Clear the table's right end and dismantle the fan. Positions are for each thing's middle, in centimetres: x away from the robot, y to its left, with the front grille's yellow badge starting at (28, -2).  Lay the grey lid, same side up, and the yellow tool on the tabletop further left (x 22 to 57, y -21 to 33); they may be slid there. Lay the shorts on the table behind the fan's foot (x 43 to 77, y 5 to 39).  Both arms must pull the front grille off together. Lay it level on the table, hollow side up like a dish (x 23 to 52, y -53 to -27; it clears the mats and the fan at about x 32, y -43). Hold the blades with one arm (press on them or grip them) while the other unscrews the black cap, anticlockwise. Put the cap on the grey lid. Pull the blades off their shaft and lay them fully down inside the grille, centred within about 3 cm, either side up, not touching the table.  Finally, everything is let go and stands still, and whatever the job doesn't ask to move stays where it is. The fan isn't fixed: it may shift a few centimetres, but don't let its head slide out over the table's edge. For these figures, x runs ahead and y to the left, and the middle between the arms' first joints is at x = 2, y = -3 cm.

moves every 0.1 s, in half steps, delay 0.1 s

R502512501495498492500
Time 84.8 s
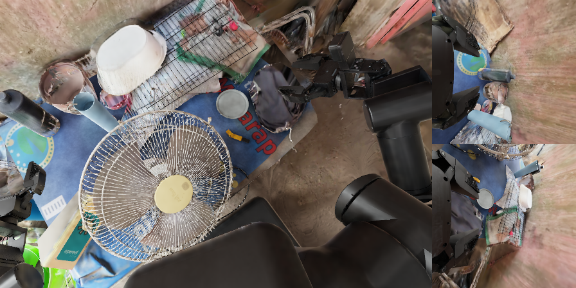C573 R549657354431558543552498585082e613634249 L363661290471528592595500530083e439648169

R505526503492496483500
R507538504487494475500
R508546503485492472500
R507548504484492469500
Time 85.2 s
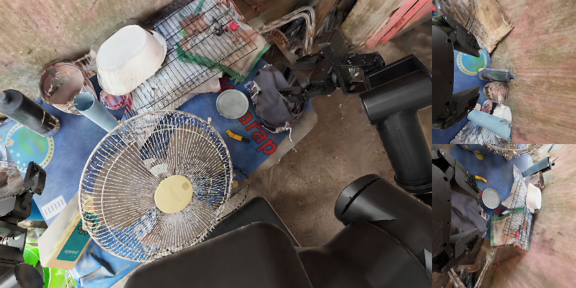C573 R550662354438569537549497587082e615631256 L363661290471528592595500530083e439648169

R507550504484492469500
R507548504484492469500
R510550504484494469500
R510548504484494469500
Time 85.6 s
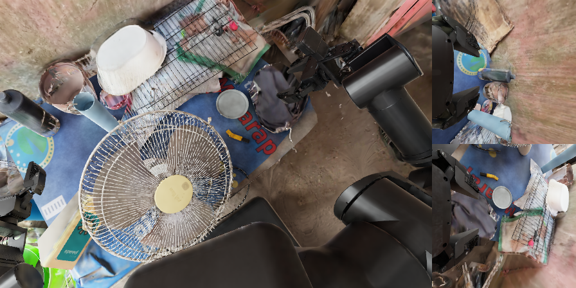C573 R552673355455586524543497590082e618621271 L363661290471528592595500530083e439648169

R510546504485492472500
R505530503490494482500
R505526503491496485495
R504526500492496483495
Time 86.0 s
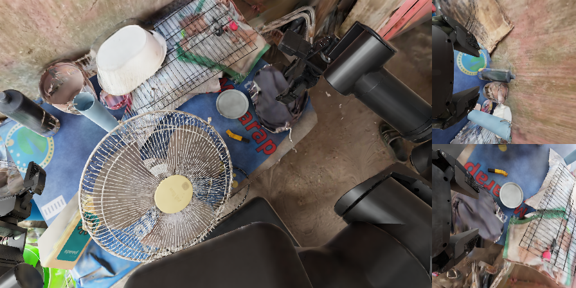C573 R553680355468594515539499592082e617614283 L363661290471528592595500530083e439648169

R505524503493498484495
R503520499493498489500
R502512501495498492500
R503510502497498493500
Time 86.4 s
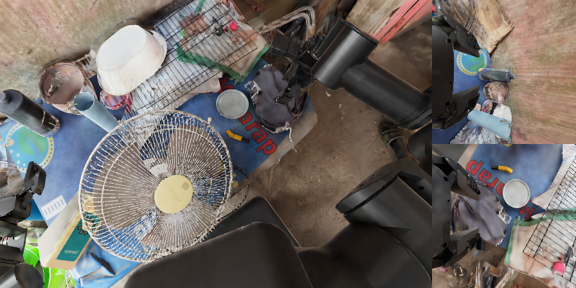C573 R554683356476597510537499593077e614611289 L363661290471528592595500530083e439648169

R503510502495498492500
R503512502495500492500
R502510504496500491500
R503512502496498491500e490484520
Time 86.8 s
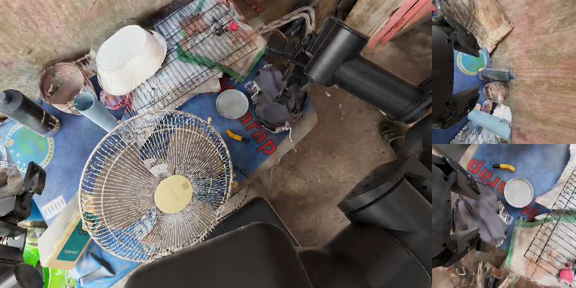C573 R554686356481598507536500593077e612609292 L363661290471528592595500530083e439648169

R503508502499498494500e495484516
R503504502
hold
hold
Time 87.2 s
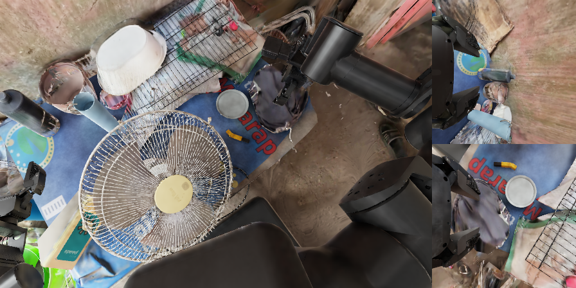C573 R555687356484598506535500594077e611608294 L363661290471528592595500530083e439648169

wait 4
R500502500
hold
hold
hold
R497514501500500500460
R497516501500500500460
R498512499498500499460
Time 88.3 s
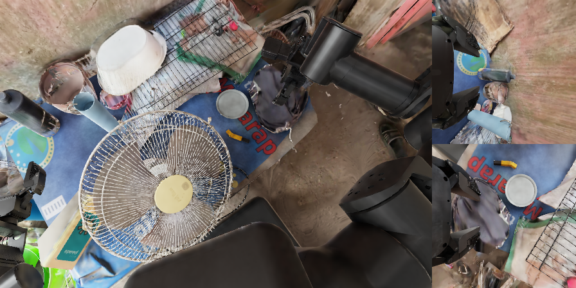C573 R555688356484598507535499594066e611608294 L363661290471528592595500530083e439648169

R500504500498500499460
R501508494497500501460
R503508492498500499464
R505512489497500498476
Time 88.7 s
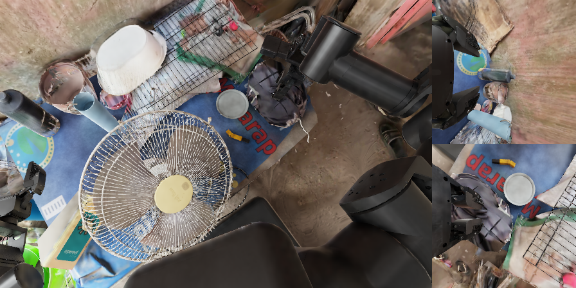C573 R554686358482598508535499594018e610608295 L363661290471528592595500530083e439648169

R508516484495500497484
R509520482495500497488
R511518479495500497490
R510516480495500497491
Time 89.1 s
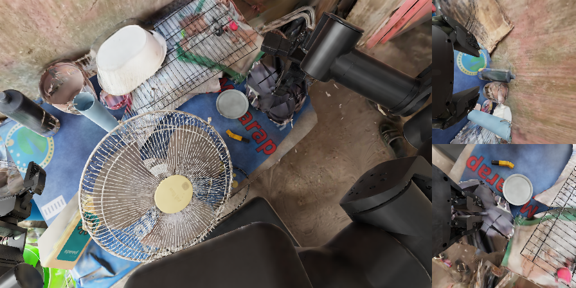C573 R553685359482598508535498594011e611608295 L363661290471528592595500530083e439648169

R510518480495500497491
R509516482
R509516482495502497491
R509514482495502497491
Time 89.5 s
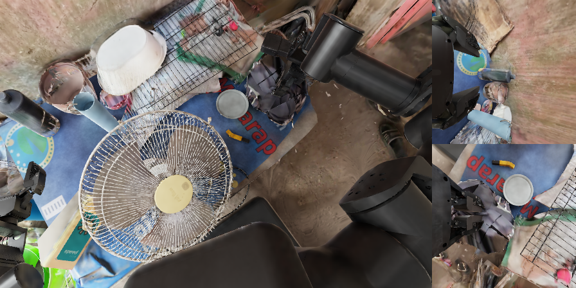C573 R554685358482598509534498594011e611608295 L363661290471528592595500530083e439648169

R509514482494502499491
R508514484494502499491
R508514484
R508514484
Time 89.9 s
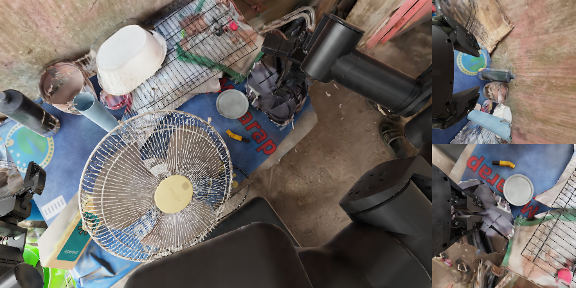C573 R554685358483598508535498594010e611608295 L363661290471528592595500530083e439648169

R508514484
R508514484
R508512484
R508512484
R508512484
R500500500500500500491
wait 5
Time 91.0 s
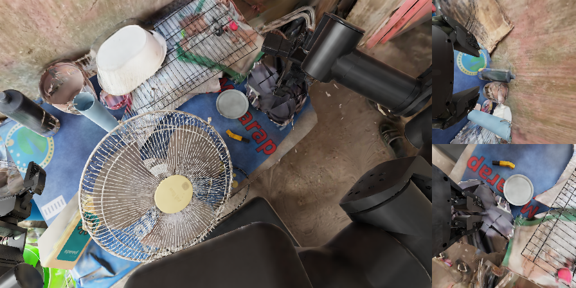C573 R554685358483598508535498594010e611607295 L363661290471528592595500530083e439648169

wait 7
R498472496500494500491 L506492487498502499500
R493442496499490502491 L512486472496504495500
R491446499502490501491 L509486475
R489444503503490502491 L508486472498502496500
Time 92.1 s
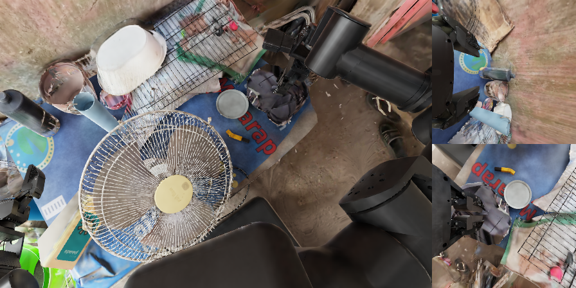C573 R553678358482598507531499595010e613602296 L364658287473530592596498529083e439647166

R487434499501488503491 L515486465496504495500
R488422504503486502491 L514480459496504495500
R491446504502490501491 L511486471
R487448502502490501491 L511486471498502496500
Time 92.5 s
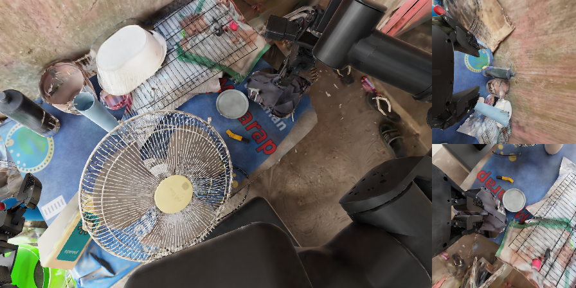C573 R552667357480598506524499597010e614595297 L367656281476532592596496527083e438646162

R485438498502488501491 L515484465494504494500
R481422500503486502491 L515478457494504494500
R487448502503490502491 L509484470
R478452501503490502491 L511486471498504496500
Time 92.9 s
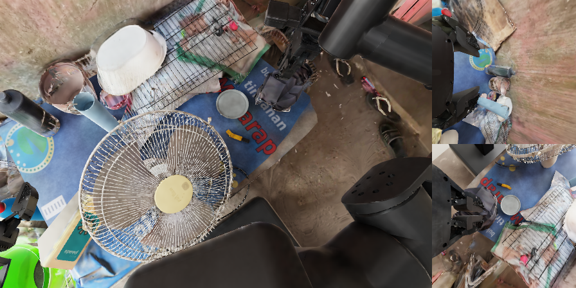C573 R549654357479598505515498599010e614589299 L370652274479536591597493525083e438645157

R468444494501488503491 L515484465496504495500
R457432497504486505491 L515478457496504495500
R471454498503492502491 L511486471
R465460495503492502491 L509486470495502497500
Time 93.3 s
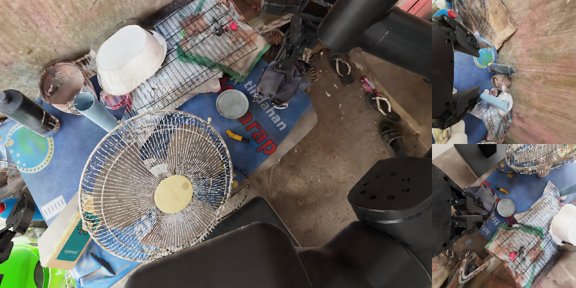C573 R543644356477597504508498600010e612588301 L373649268483538591597490522083e438643153

R453456492502490504491 L515482465494504494500
R441448492504486505491 L515474457496504495500
R460464496503490502491 L509486470
R459464494503492502491 L512488472496504495500
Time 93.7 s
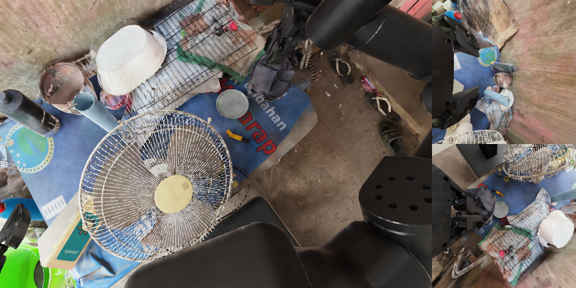C573 R535636354475597504501497600010e607589304 L375646262487541590597487520083e438641150

R450458493504490505491 L521486466494506494500
R440450491504488505491e468480525 L520478460494504494500
R461464495503492502491e481474516 L515486472
R461462499505492503492 L516486474498504496500
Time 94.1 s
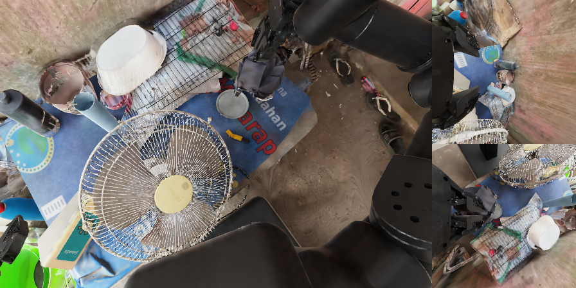C573 R525628352472596504494495600010e601588309 L379643255491545589597484518083e437639147

R451458496504490505491 L526488469494506494500
R441450492504488505491 L529486464494506494500
R462464497503492502491 L520488475496504495500
R462466497503494502491e477468514 L523492479496502495500
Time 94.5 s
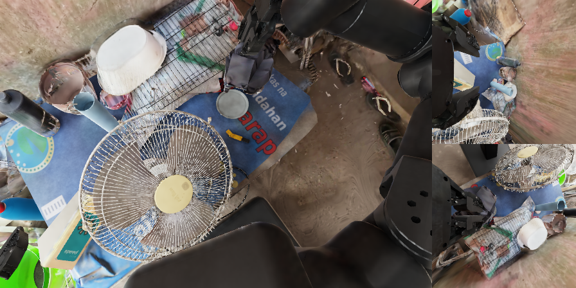C573 R516620351470595503487492599010e595584313 L384641249497548588597480515083e437637144

R452458494503492502492e472462515 L534490476494504494500
R442446495507488504492 L540490473495506492500e496478472
R462464497504492505492 L524494480496504495500e496476469
R463466496502492504492 L524498480493504496493
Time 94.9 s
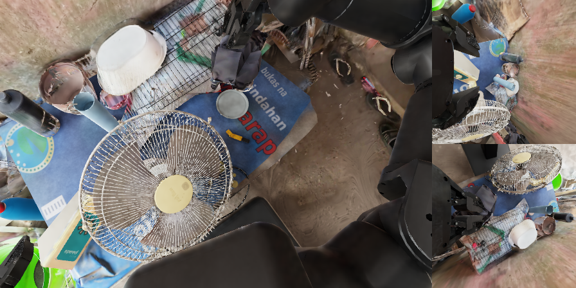C573 R507613350468595503481490598010e589579316 L391639245502551586596476512083e437636142

R452456494502490504492e468462511 L535498482494504494493
R440448494505488503492e460454511 L544496482495506492494
R462460500506494501492 L529498487496504495500e499482478
R459468494503492502492 L531500488496504495495e497478475
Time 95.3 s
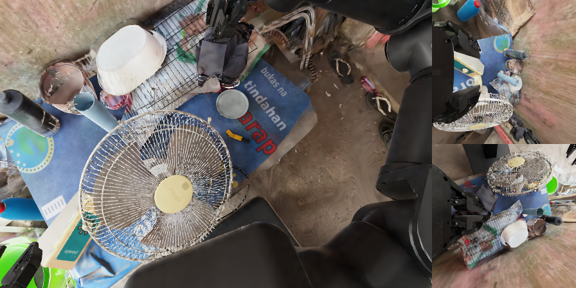C573 R497605348466594503475488596010e583574318 L398638242507553584596472510075e437634139

R449466487502490504492 L539504486494504494500
R437460484506486506492 L548504487494506491500
R459472491504492505492e480466502 L530500493496504495500e498488487
R456476487504492505492e479464499 L528498496498502496500e497484482
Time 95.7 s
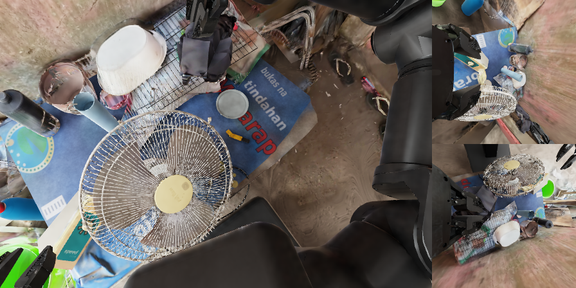C573 R488601345464593501468486594010e576571319 L405639240512556582595468508073e437632137

R447472483504492505492 L539506491494504494500
R432474472504486505492 L547508492493506493500
R457482483504492505492 L530502497496504495500
R455486482504492505492 L532500498498504496492e501482479
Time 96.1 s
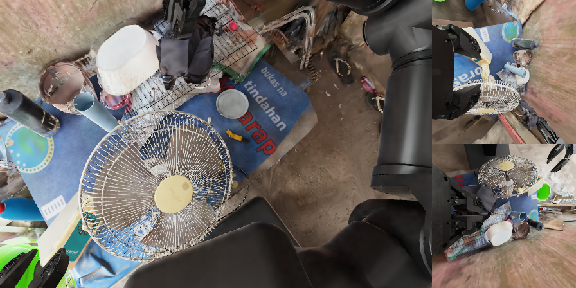C573 R477596341461592501462482591010e569566320 L414640239517558579593464506073e437630135

R444488472503490507492e467488501 L538504495496504495492e505474470
R432492462503486507492e460488501 L550510491494504491494
R458490481504492505492 L532508494496502495500
R456494475502492504492 L531506496496504495500e501464468
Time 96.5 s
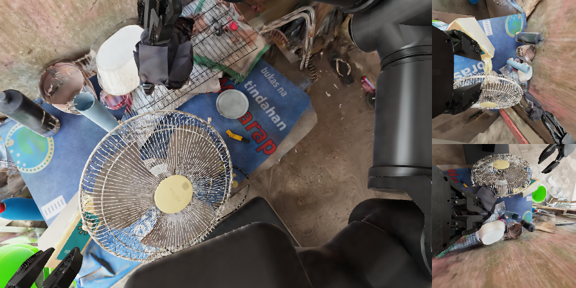C573 R466595336457590500456479587010e562565320 L421641238521559578592461505065e437626131

R445492471503492507492 L540506496494506494500e500450458
R433496461503488507492 L549512490493506493500
R456498475501492506492 L533508492494504494500
R456498475501492506492 L524504496496502495494e501462472
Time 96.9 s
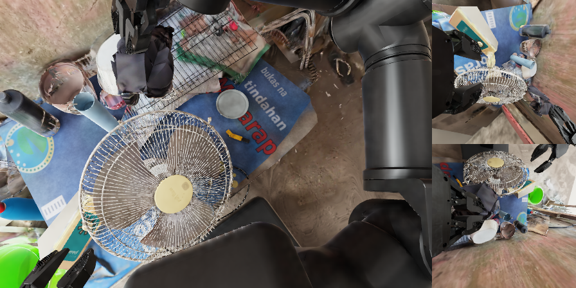C573 R456594330454589499451476584010e555565320 L429641237526561575591458503065e437620126

R445496471503490507492 L524504496498502496494e500452469
R433496461503488507492 L533508492496504495495
R455498477502492504492 L522506495
R455496477502492504492 L508502498
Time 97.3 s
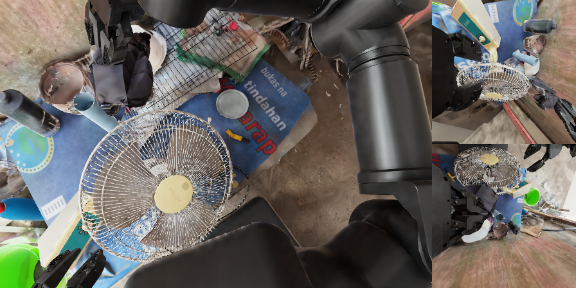C573 R446594324451587498447473581010e548566319 L433642237529561574589455502060e438615122

R444496472503492507492 Le496474488
R433498461503488507492 Le495470485
R455498477501492506492 L502504497
R457496478501492506492
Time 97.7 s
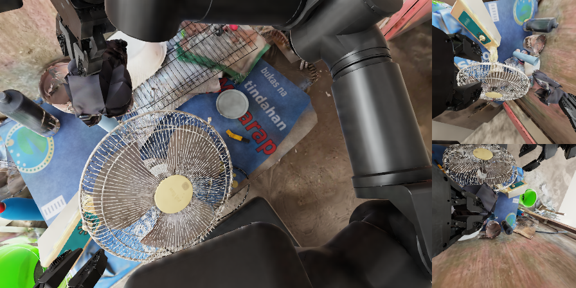C573 R436594318449586496443470576010e540567317 L433642237529561574589455502059e437612120

R446496474503492507492
R433496461503488507492 Le495480492
R456496475502492504492 Le495478492
R457498478501492506492
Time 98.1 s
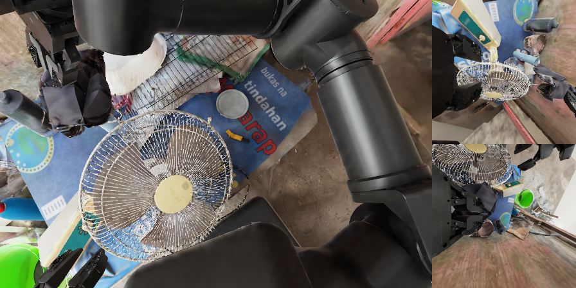C573 R425593312446584493439466571010e532568314 L434642237529561574589455502059e437611120

R443500474503490507492
R434504462503488507492
R457504478502494504492
R460516480502492504492
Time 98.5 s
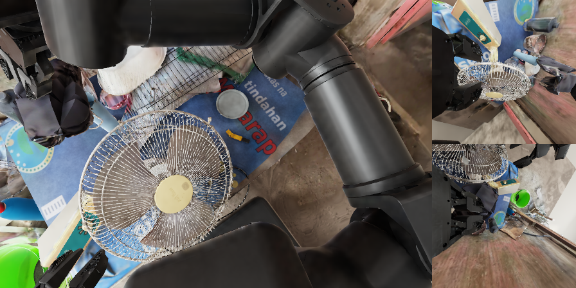C573 R414593306443582491436462567010e525569311 L434642237529561574589455502059e437610119

R449528476504488505492
R442538464505486503492
R463526480503492502492 Le495488497
R477536488503492502492 Le495488497
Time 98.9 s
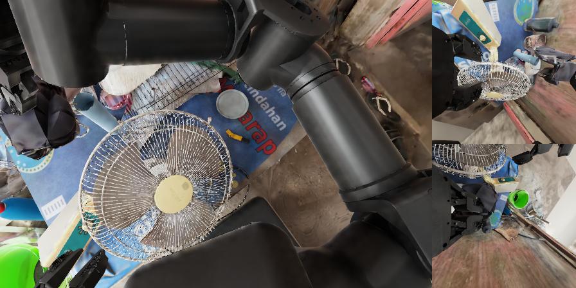C573 R405599300442581489431459560010e520573309 L434642237529561574589455502059e437609119

R476554490503492502492
R474574481503488499492
R482550487503492499492e493510496
R493550496503494499492e502510501
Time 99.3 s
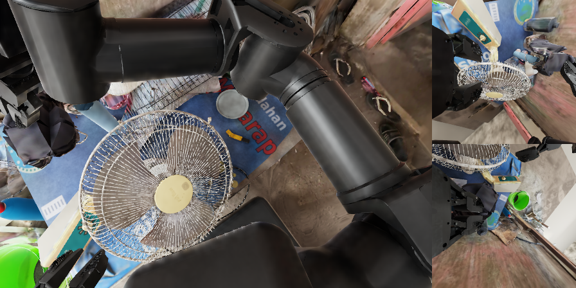C573 R401610298442580487428457555010e518578308 L434642237529561573589455502059e437608119

R497558501506494499492
R498576499504492498492
R500554496502494497492
R503552499502496497492
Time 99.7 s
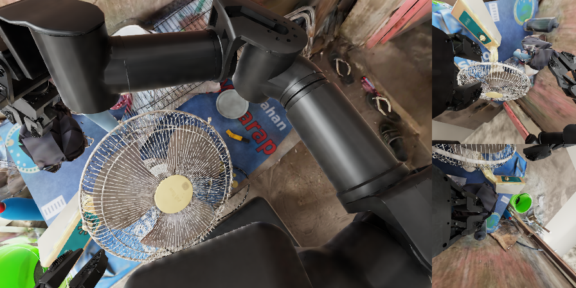C573 R400620298443581486426456551010e519581308 L434642237529561574589455502059e437608118

R500560500503494499492
R503580499504494498492
R503556502
R503554499501496498492
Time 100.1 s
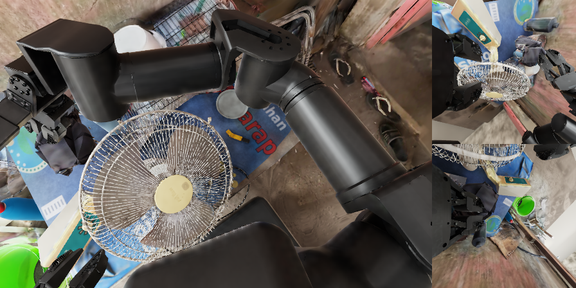C573 R400633297445582486423457547010e520587308 L434642237529561574589455502059e437608118

R500562500503492499492
R504580500502492497492
R503554502
R502554501502496497492
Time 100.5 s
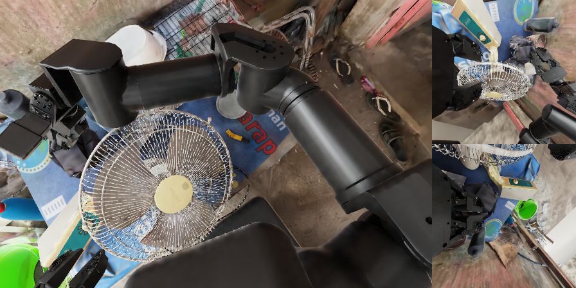C573 R401644297446583485421457543010e520592308 L434642237529561574589455502059e437608118

R500558500506494499492
R504568498504494498492
R504556498
R500530500
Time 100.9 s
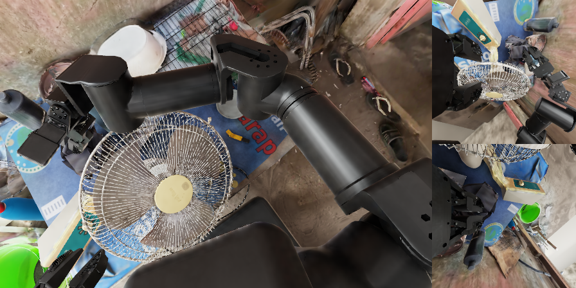C573 R401655297448584485419456539010e520596307 L434642237529561574589455502059e437608118

R500526500501498498492
R498526499
R502530497501498498492
R504526498
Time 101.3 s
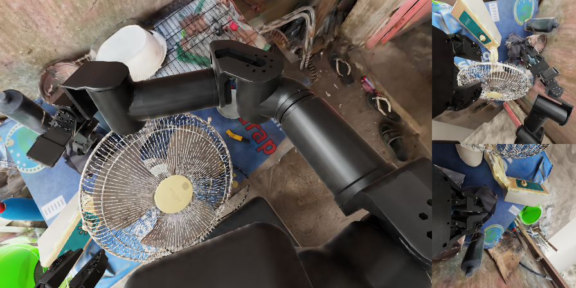C573 R400659298448584485418456538010e520598306 L434642237529561574589455502059e437608118

R504528498501498498492
R506528499
R506528494
R502516497501498498492
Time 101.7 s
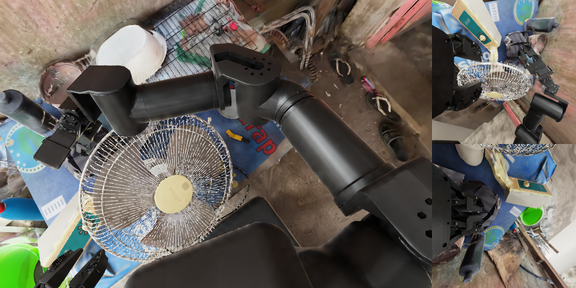C573 R401664298449585485418457537010e519599306 L434642237529561574589455502059e437608118

R499512497
R499512497
R499508497
hold
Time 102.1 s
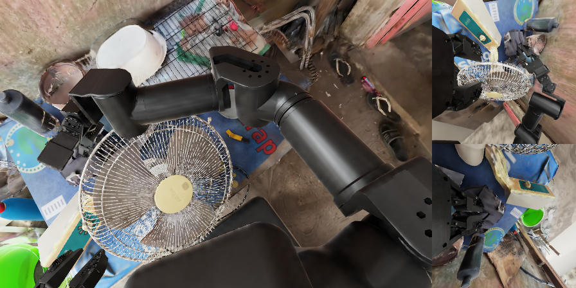C573 R401665298449585485417457536010e519600305 L434642237529561574589455502059e437608118

hold
hold
hold
hold
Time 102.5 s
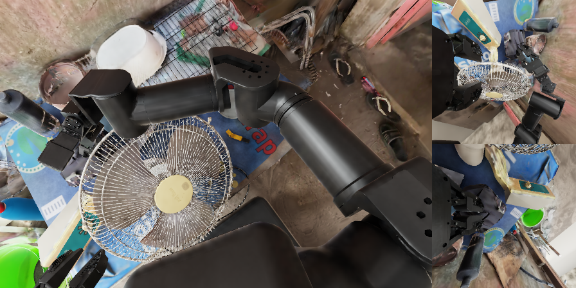C573 R401665297449585485417457536010e519600305 L434642237529561574589455502059e437608118

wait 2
R500500500500498500540
R500500500500498500540
R502500501500500500536
R500500500500500500518
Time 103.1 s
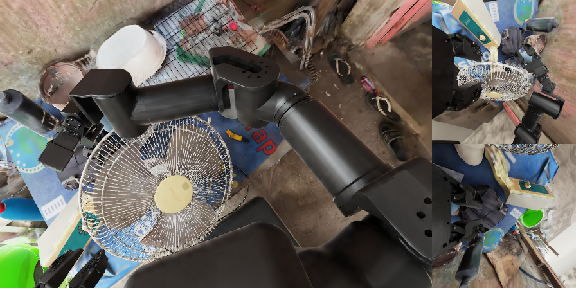C573 R401665297449585485417457535044e519600305 L434642237529561574589455502059e437608118

R500500500500500500507
hold
hold
hold
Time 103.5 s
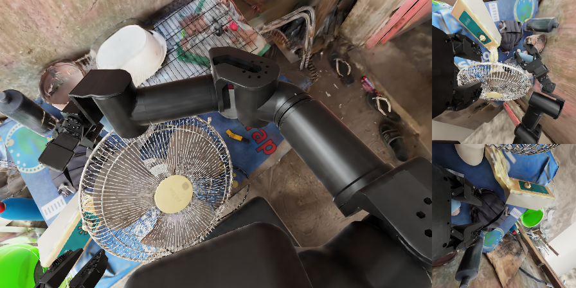C573 R401665297449585485417457535050e519600305 L434642237529561574589455502059e437608118

hold
R506468506497504501500
R513436510494508501500
R514398516495512504500
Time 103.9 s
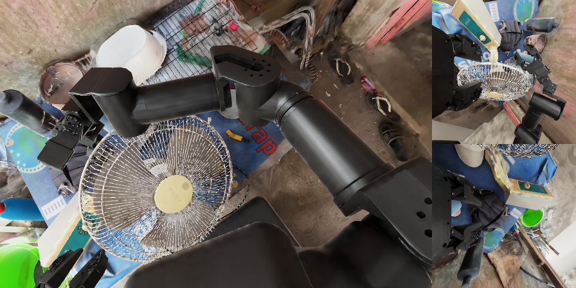C573 R402662298449585485418457538050e520599306 L434642237529561574589455502059e437608118

R516382512494514506500
R521378515493514507500
R527382517494514506500
R546396528492518505500
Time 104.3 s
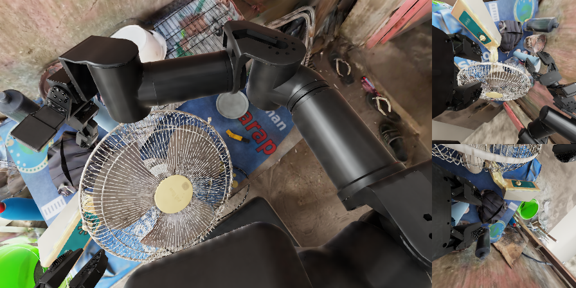C573 R408639303445582487424457550050e528591312 L434642237529561574589455502059e437608118

R562404533490520505500
R567436537490518505500
R560458528491514504500e557510519
R561474526492514502500e553516514
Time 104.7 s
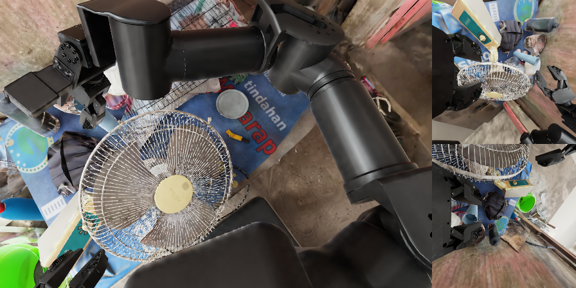C573 R420625310441580489433459562050e538588317 L434642237529561574589455502059e437608118

R540484515494510501500
R542488516494508501494
R553490521492510502494
R565488536490516501495
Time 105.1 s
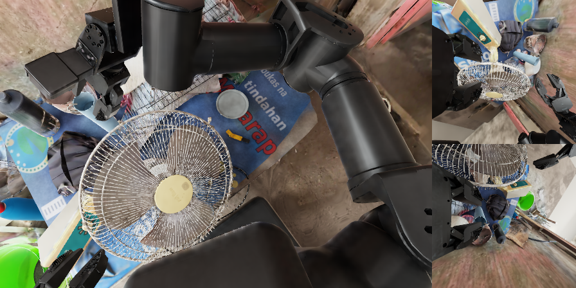C573 R430622315439579490439462569047e546590319 L434642237529561574589455502059e437608118

R542490516493510500500
R543496517494508501500
R557502521493510500500
R569504533491514499500
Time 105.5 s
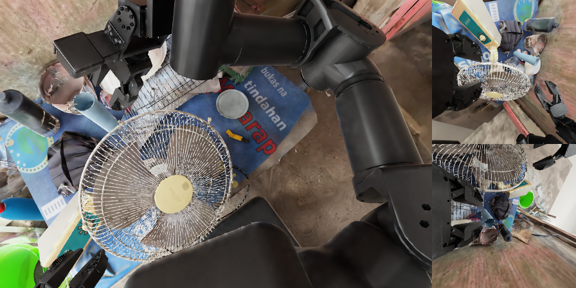C573 R440621321438578491445465576045e556591320 L434642237529561574589455502059e437608118

R542500516494506501500
R542508516496506500495
R554516519494506499495
R566522529492510497500
